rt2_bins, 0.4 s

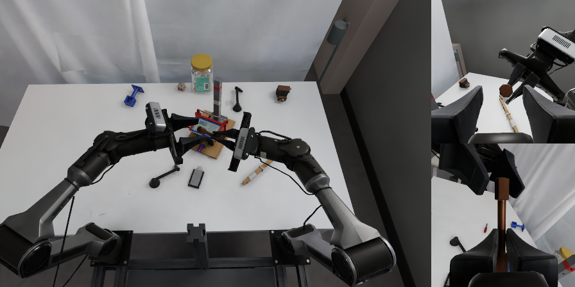R 240 -49 329, 38 90 -23, 88 -27 40, 9. L 233 3 373, 32 -93 -15, -94 -33 0, 52. Camera -142 -38 951, 50 -1 -87, -1 -100 1

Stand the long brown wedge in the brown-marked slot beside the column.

0 128 129 128 127 128 128 255 128 128 128 128 128 128 122
